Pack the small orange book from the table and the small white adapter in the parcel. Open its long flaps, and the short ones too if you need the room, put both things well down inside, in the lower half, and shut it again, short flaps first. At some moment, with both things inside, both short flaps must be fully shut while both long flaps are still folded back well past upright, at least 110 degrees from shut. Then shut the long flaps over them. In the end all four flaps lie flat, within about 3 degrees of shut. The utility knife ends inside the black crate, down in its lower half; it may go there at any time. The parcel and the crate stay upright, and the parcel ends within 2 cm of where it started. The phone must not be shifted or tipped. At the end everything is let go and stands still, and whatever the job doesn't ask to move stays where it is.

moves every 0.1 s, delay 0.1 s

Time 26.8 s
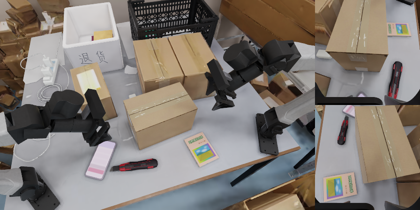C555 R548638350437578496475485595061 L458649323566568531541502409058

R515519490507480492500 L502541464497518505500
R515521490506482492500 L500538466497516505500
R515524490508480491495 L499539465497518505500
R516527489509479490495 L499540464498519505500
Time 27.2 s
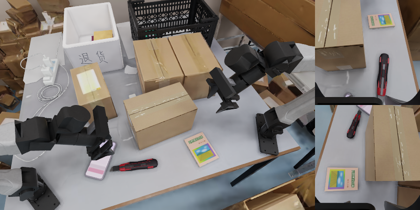C555 R550639347441580492460480590061 L461656315570569521527501404058

R514525492507482491500 L497535469498516505500
R513526493509481490500 L494527480498511505500
R513527492510480489500 L493519490499506504500
R512530490512477488500 L492517494499504504500
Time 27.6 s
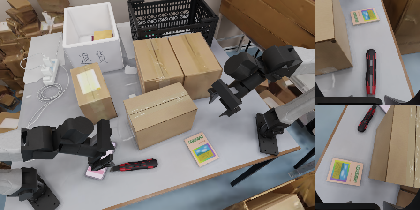C555 R552643344446584488444476579057 L462662308572569511514500401058

R511533493514476488500 L491518494499503505500
R510532495515476488500 L491518494499502505500
R509531497516476488500 L492517494498502505500
R507530498516476488500 L493514496499502504500
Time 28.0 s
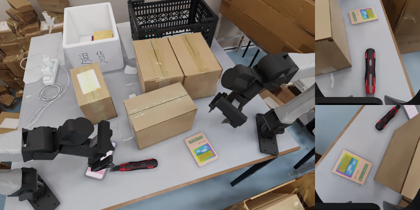C555 R554648339455588485425473561057 L461663307571570510513501401058

R507530499516476488500 L496508498
R506529500516476488500 L497506498
R506528501517476489500 L499503499
R504528502517475489500 L500502499
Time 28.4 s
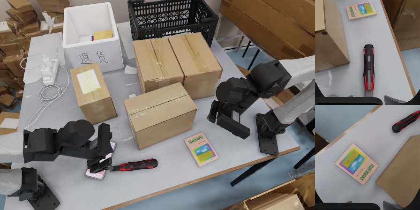C555 R553653337464593487412472538057 L460665306570571508512500401058

R503528503517475489500 L499502499
R501529504516475488500
R500529504516475488500
R498529505516474488500
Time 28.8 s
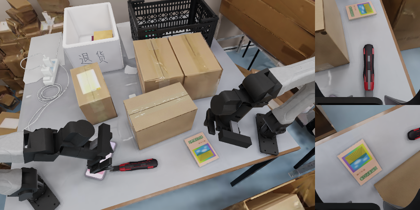C555 R551659335474596492404475509057 L460666306570571508511500401058

R496528506515474488500
R493529508514474488500
R491528509513475488500
R492521508510480491500
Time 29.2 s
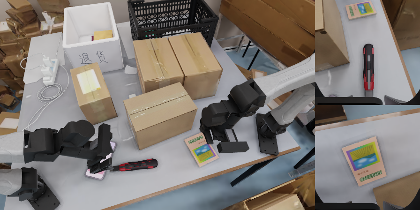C555 R549666336484599498402484486057 L460666306570571508511500401058

R491516508508484493500
R491512508506487495500
R491512509505489495500
R493512510505491495500
